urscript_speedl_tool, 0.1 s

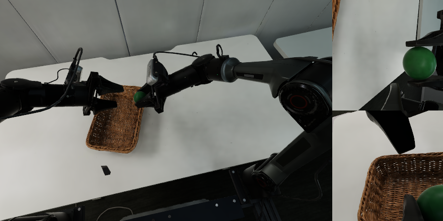R -84 463 294, -86 49 -13, -2 22 98, 44. L -152 424 275, 82 49 29, 46 -87 16, 68. Camera 683, 0 88 47, 100 0 0

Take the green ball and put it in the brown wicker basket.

speedl(in_tool([0.000, 0.000, 0.000, 0.00, 0.00, 0.00]), a=5) # right
rq_move(255) # right
speedl(in_tool([-0.002, 0.002, 0.102, 0.00, 0.00, 0.00]), a=5) # left
rq_move(85) # left
